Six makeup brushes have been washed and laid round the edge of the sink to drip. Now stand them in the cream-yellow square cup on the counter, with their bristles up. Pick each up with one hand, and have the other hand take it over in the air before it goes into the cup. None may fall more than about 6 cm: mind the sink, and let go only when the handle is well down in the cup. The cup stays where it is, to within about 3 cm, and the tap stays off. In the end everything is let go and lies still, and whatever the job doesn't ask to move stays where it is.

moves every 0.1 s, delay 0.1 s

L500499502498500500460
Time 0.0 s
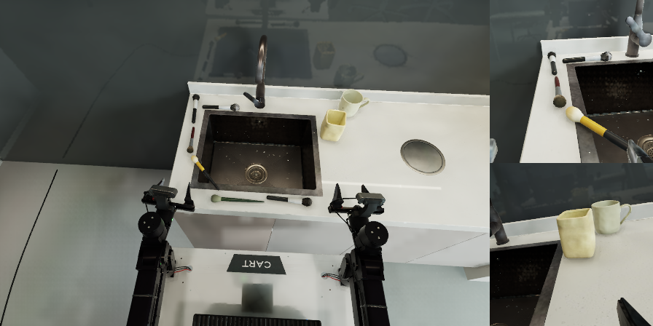C559 R586698346499501600599514501088 L442701352517506598598504482088

L500499505495500499460
L500492513489499499466
L500485520485498498485
L500484533477497498495
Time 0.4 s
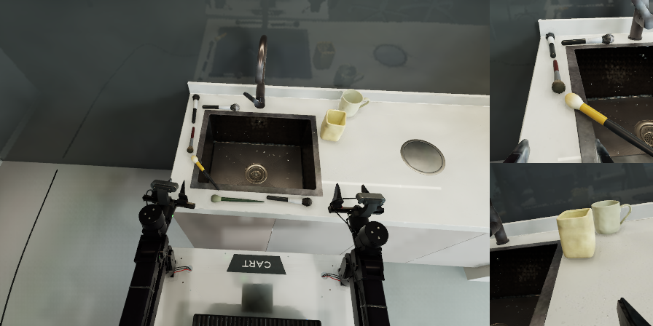C559 R586698346499501600599514501088 L442703355517520596598501483042

L501489542470497497500
L501494548465496498500
L501498548462496499500
L501500545462496501500
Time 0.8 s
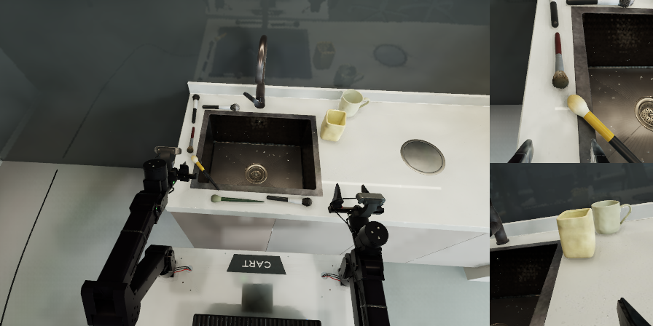C559 R586698346499501600599514501088 L443699373513558580599495488040

L501502541463496501500
L501504536466496502500
L500505532468497503500
L501507528472498503500
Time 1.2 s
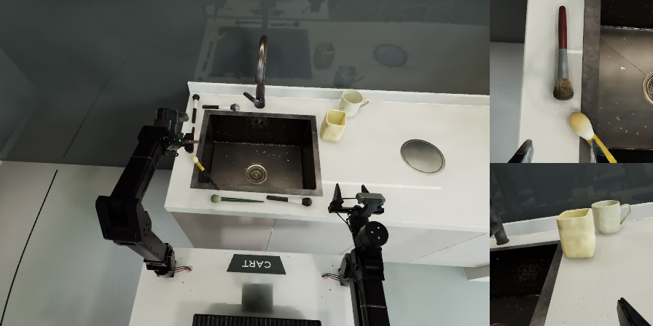C559 R586698346499501600599514501088 L444700392507588546600495495040

L500509524474498503500
L500510519479498503500
L500512513483498503500
L500509507489499502500
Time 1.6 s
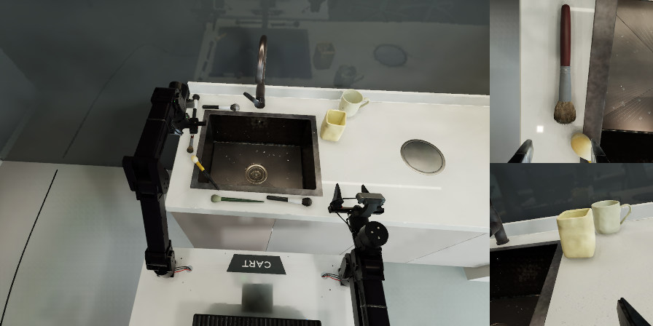C559 R586698346499501600599514501088 L445704405502598519600498499040

L500506502493500501500
hold
L500498498
L500497498
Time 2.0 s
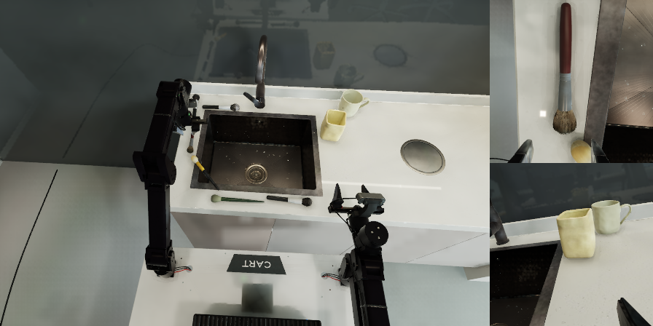C559 R586698346499501600599514501088 L445707407500599511600500499040

L500497498
L500497498
L500497498
L500497498
L500497498
L500497498
L500497498
L500497499
L500497499
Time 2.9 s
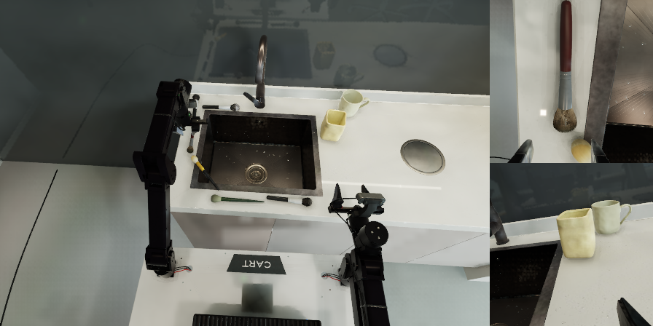C559 R586698346499501600599514501088 L445707406500599511600500499040

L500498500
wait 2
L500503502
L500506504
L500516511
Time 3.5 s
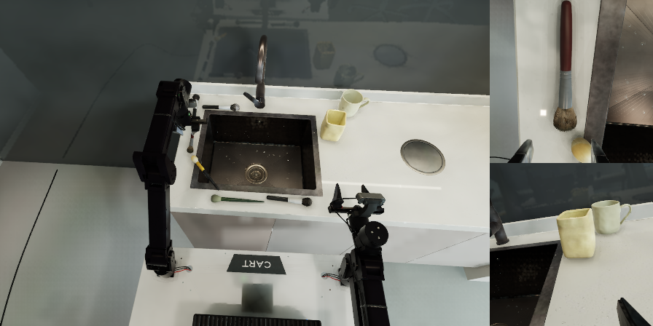C559 R586698346499501600599514501088 L445707407500599511600500499040

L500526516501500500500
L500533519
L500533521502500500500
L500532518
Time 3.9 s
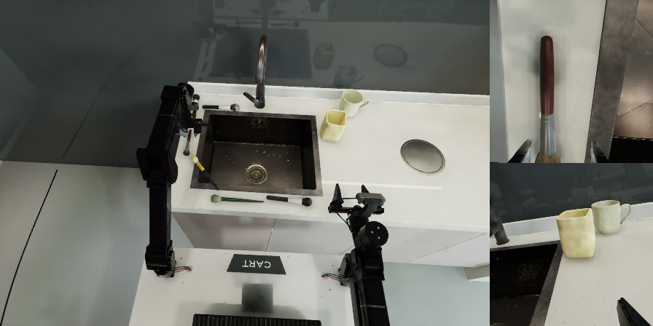C559 R586698346499501600599514501088 L446717412500599511600500499040

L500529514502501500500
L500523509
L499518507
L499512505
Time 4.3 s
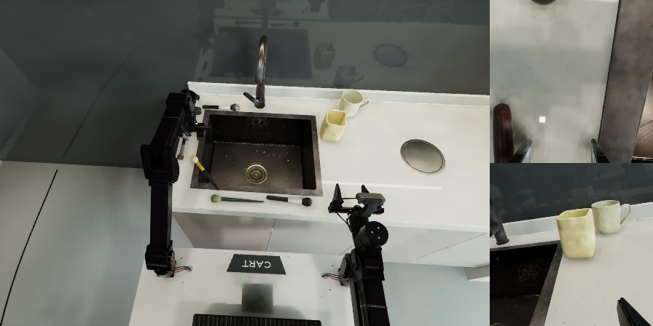C559 R586698346499501600599514501088 L446727415500599512600500499040

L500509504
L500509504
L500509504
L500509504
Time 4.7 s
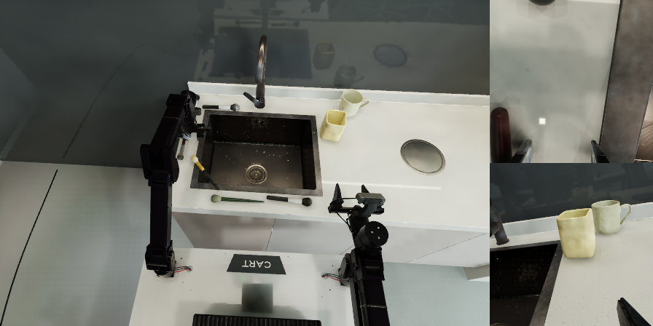C559 R586698346499501600599514501088 L446728415500599513600500499040

L500509504
L500509504
L500509504
L500509504
L500509504
L499505504500500500488
L500501504500500500488
L500492500499500500494
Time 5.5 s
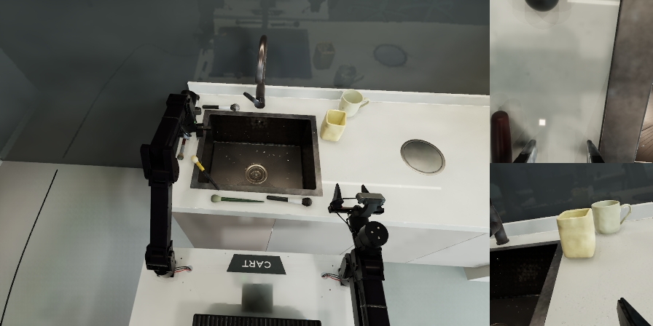C559 R586698346499501600599514501088 L446728416500599513600500499031

L499483497
L495478494498501500500
L491480490497501500500
L485490485493502500500
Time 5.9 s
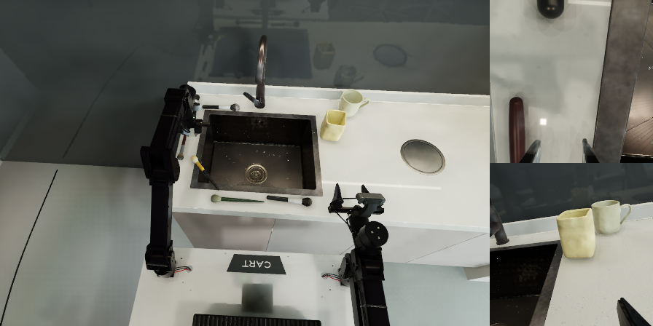C559 R586698346499501600599514501088 L445721416500599513600500498028

L481496483492503500500
L483505485493503499500
L487510489494503499500
L494513494497502499500
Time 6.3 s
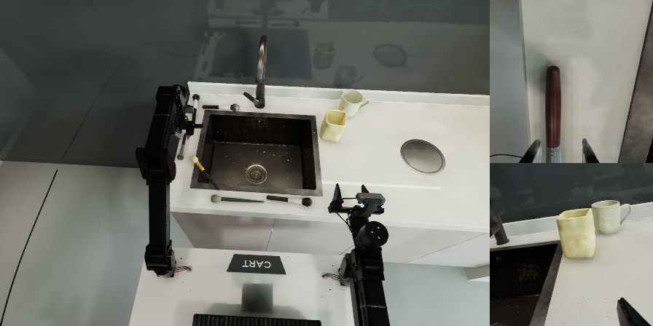C559 R586698346499501600599514501088 L438720411499600504600501496028

L498516498
L501517501
L501512503
L501506503
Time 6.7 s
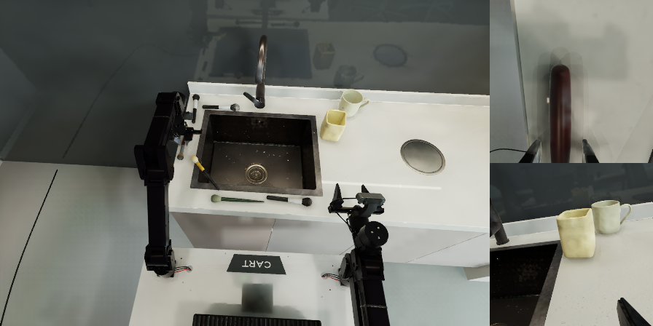C559 R586698346499501600599514501088 L437727409499600500600501495028

L501505503
L501505503
L501505503
L501505503
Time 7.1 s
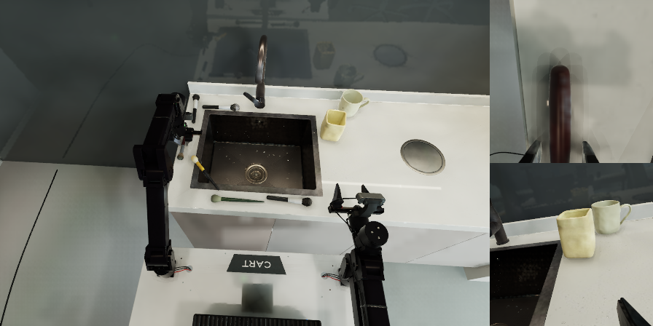C559 R586698346499501600599514501088 L437728409499600502600501495028

L501504503
L501505503
L501505503
L501505503
L501505503
R500500500500500500478 L501504503501501499471
R500500500500500500478 L502504503501501499471
R500500500500500500488 L501503501500500500486
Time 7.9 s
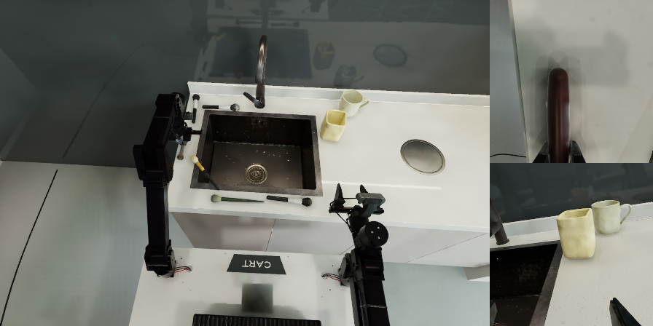C559 R586698346499501600599514501073 L437728409500600503600500495012

L502502501500500499489
L502496499500500499489
L502488497501500499489
L505470491504499498490
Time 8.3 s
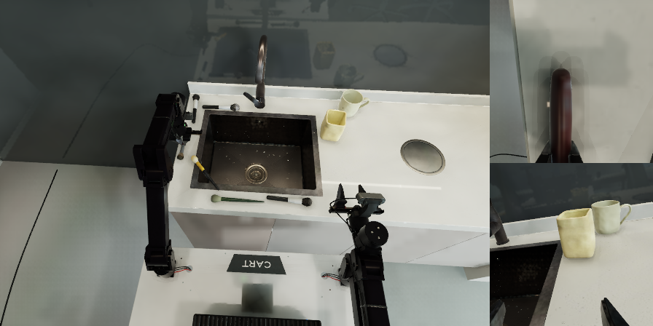C559 R586698346499501600599514501066 L437727409500600502600501494011

L508453487508497496490
L519441482514493491490
L527440478517489487490
R499499500500499499500 L542445478519484478490
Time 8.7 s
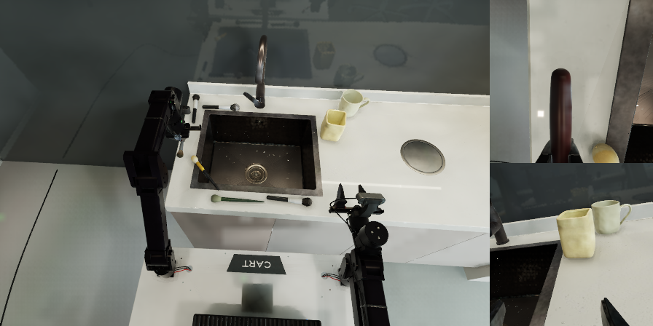C559 R586698346499501600599514501066 L439713404503599511600497498011

R498498500500497498500 L551450479519481471490
R491492502500491491500 L561458481514480462490
R484485502501485486500 L566462484510481457490
R475475503505476478500 L571468484503484453490
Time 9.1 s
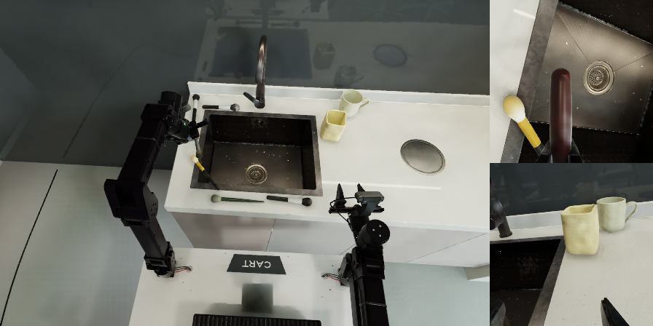C559 R584698347493504600599509507066 L459693391535587536588457519011

R469470503508469473500 L574469485498488451490
R463465503513464470500 L576472484491495452490
R461464502517461470500 L575472483487500454490
R460465502521461472500 L575474482483506460490
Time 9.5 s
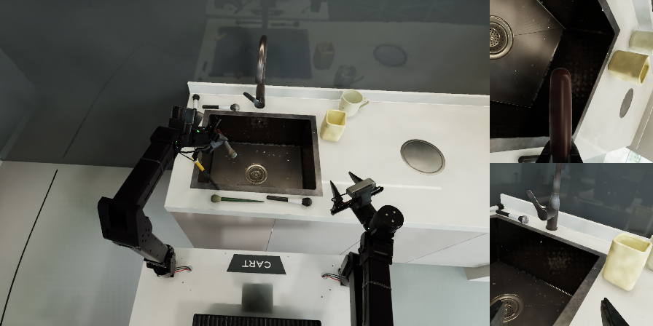C559 R574688350457505590587477543066 L487685383572559538547419535011

R460466502524462475500 L574474481482511464490
R457468503527463479500 L574479480482515471490
R456470504528465483500 L573484479482517477490
R459475504524472488500 L566487481486516484490
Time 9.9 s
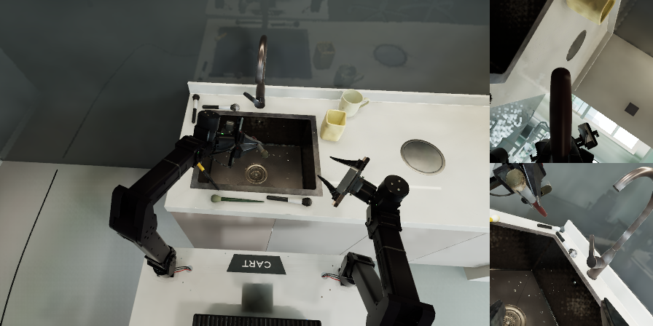C559 R558676353420503560547441566066 L515679374593532515520418553011

R462480505521478492500 L559488483490515489490
R472488503513486496500 L541491489495511493490
R482493502508492498500 L526494492498507495490
R491496500504496499500 L512494497500504497490
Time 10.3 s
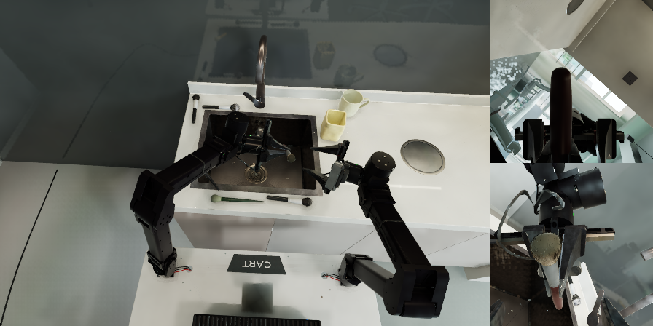C559 R546670356408501539525425561066 L534678368597523496521423561011

R497498500 L504494500501502498490
R500498500 L501495499
R500498499 L501497499
R500498499 L501496499
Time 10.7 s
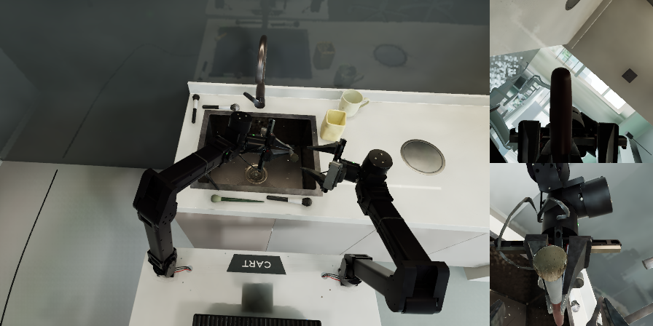C559 R544670356407501536522423559066 L537677368597522495520423561011

R500498499 L501496499
R500498499 L501497499
R500498499 L501497499
R500498499 L501497499
L501497499
L501497499
L500497499
L500497500
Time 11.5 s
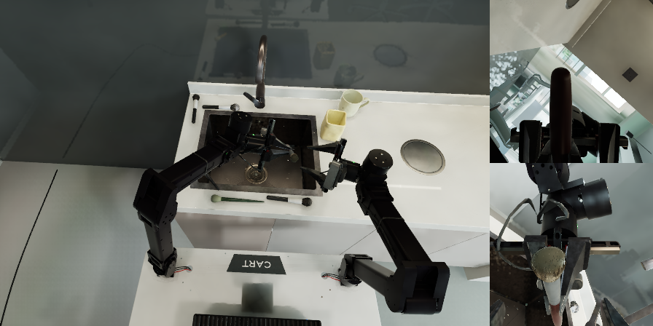C559 R544669356407501536522422559066 L537677367597521494521423561011

L500498500
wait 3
R495501502501500500492
R490502503500500500492
R480503507500501500484
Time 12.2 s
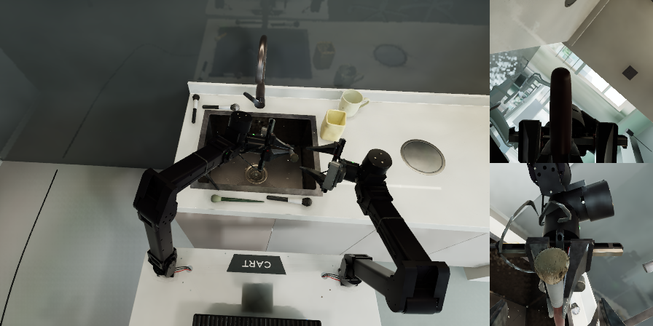C559 R543669356406501535521422559061 L537677367598521493520423560011

R472504511500502500484
R477504510501502500484
R484502508501502500484
R492500505501501500484
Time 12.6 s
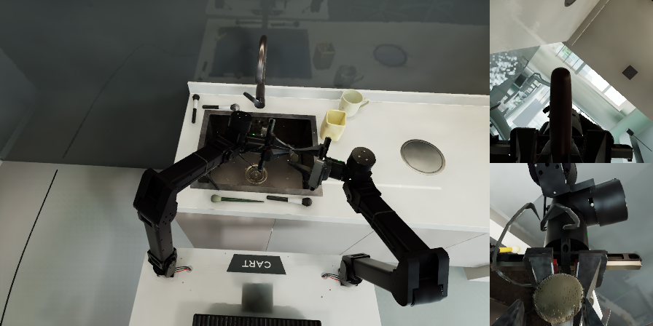C559 R534671358406502535521422559038 L537677367598521493520423560011

R498499503501501500484
R500499502501501500484
R500500501500501500485
R500502500499500500488
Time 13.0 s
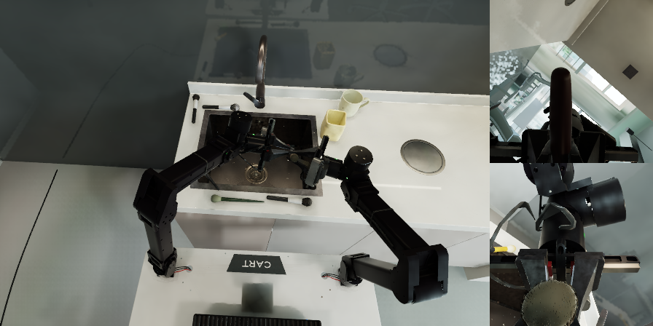C559 R533671360407501536522422558016 L537677367598521493521423560011

R499503499499500500490
R499502499499500500494
R499502499499500500494
R499503499499499500494
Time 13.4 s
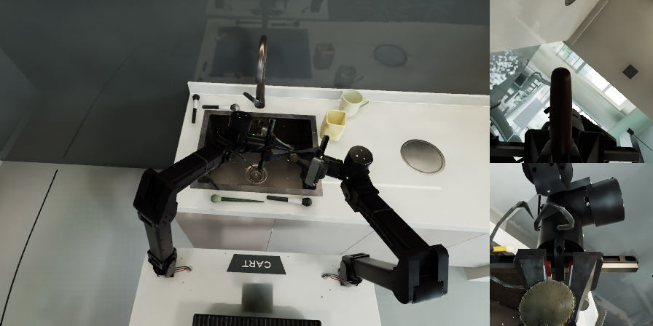C559 R533670360407501537522421558014 L537677367598521493521423560011

R499503499
R499502499
R499502499
R499503499
R499502499
R499502499
R499503499
R499503499
R499502499
R499502499
R499502499
R499502499
R499503499
R499502498
R499502498
R499502498
R499502498
R499502498
R499502498499500500487 L499499500500500500522
R499502498 L497499500500500500522
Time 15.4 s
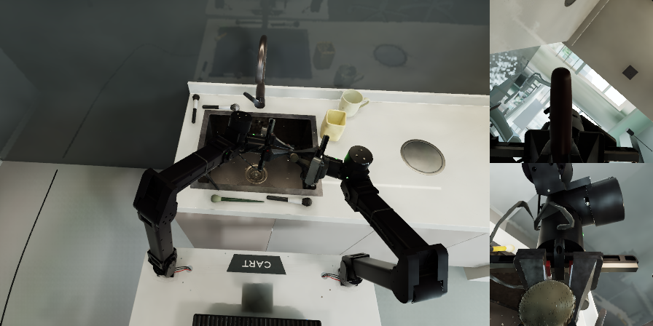C559 R533671360407501536522421558014 L537677367598521493520423560013

L487497502501499500516
R501499502 L476495503501499500500
R503498504500502501490 L460496509507496501500
R504498506499503501490 L449498515512493503500
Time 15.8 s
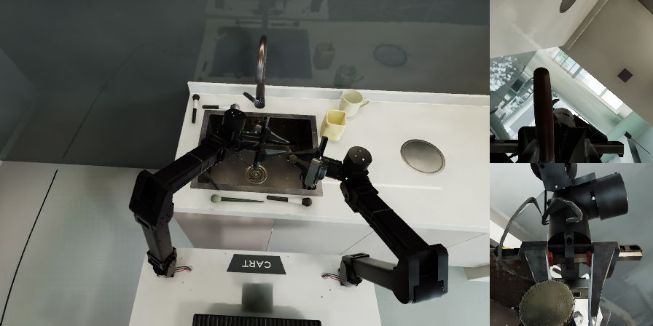C559 R532671359407502536521422559014 L533675370598521497518422560031

R513495517494509502490 L444503522523491507500
R522492529489515503490 L444508527532490511500
R534488544482524505490 L450515530539493517500
R543488554477530508490 L455518530542495522500
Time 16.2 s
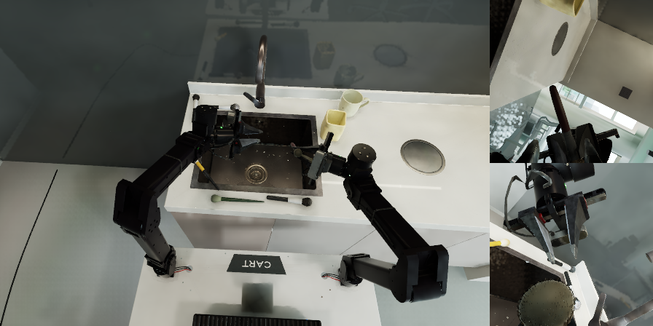C559 R536670363410502543528427563014 L512675380595525517516409539031

R550488560475534511490 L461520528543499527500
R553488561475535513490 L465520527543502530500
R554488560477536514490 L468521526541505532500
R554489559479536515490 L470523526538507534500
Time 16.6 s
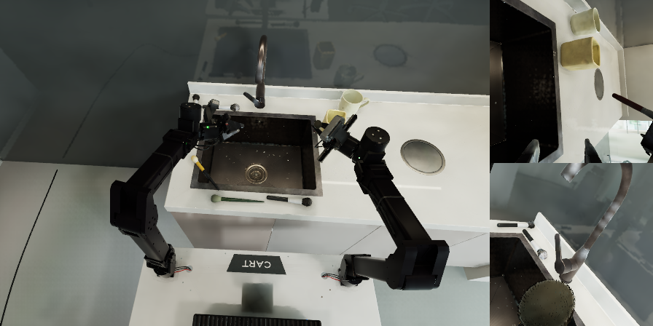C559 R554665384433510573561452563014 L496680393585536539543410488031

R555491559481537517490 L472523526536509537500
R555492559484538518490 L474523525534511539500
R552496555487536517490 L475523525531513540500
R549499551490534515490 L475524526529515542500
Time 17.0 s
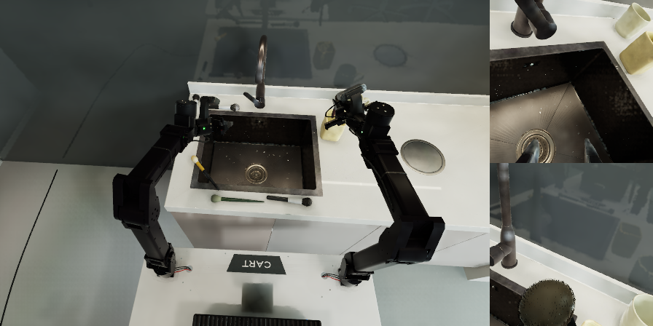C559 R576662410473522594594484530014 L484688406569549554573460444031

R539510541494526512490 L476525527526517543500
R530519532497520509490 L476526527524518544500
R519526521499512505490 L477526529521520544500
R511527514502507502490 L477526532518521545500
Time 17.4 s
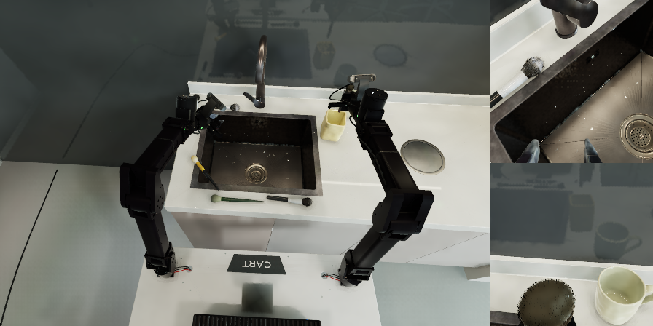C559 R589670424499530595600499502014 L475697418551560562564522426031

R506527508503503500490 L480529537515522544500
R505529505503502499490 L482531541512522544500
R505528503502502499490 L487532540508520537500
R505528503501502499490 L491530538504517530500
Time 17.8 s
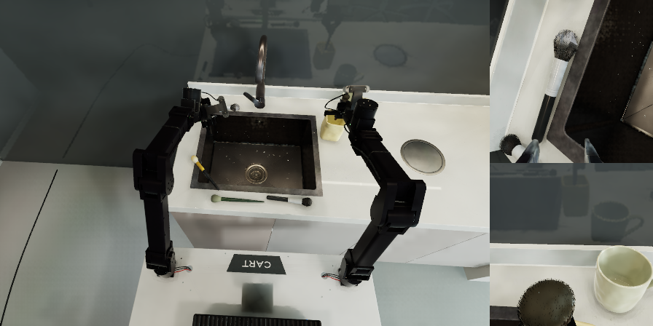C559 R590682426500531595600500499014 L469705433535567566526560425031

R506525504499502500490 L496523526501512519500
R508523505498502502490 L499517515499507511500
R509518505498502503490 L501509505499504505500
R509515505498502504490 L502505499498503502500
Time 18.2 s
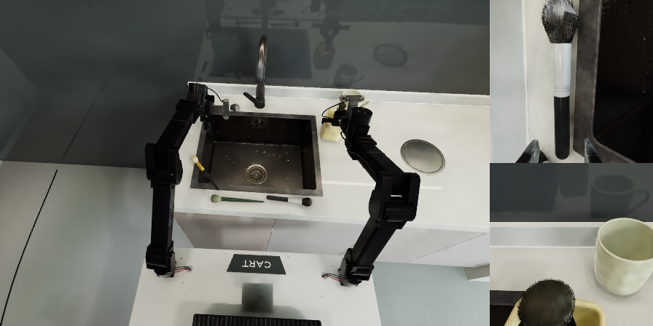C559 R591696426501536593600502498014 L467714446524571566496568427031

R507507505500501504490 L502504496
R505502504501501503490 L502504496
R504497503 L503505496
R504497502 L503505496
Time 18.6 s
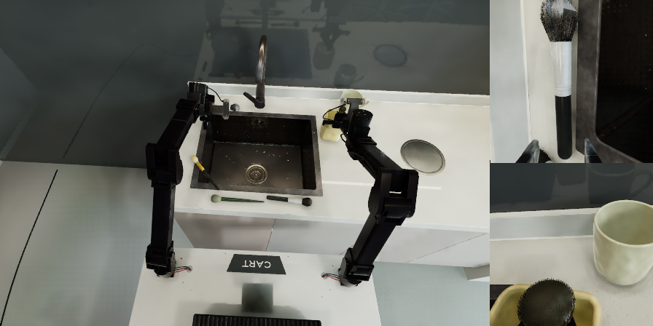C559 R592700427500539592600507498014 L467714446524572565494568427031

R504497502 L503504496
R504497502 L502504496
R504497502 L502505496
R504497502 L502504496
R504497502 L503504496
R503497502 L503504496
R502497501 L503504496
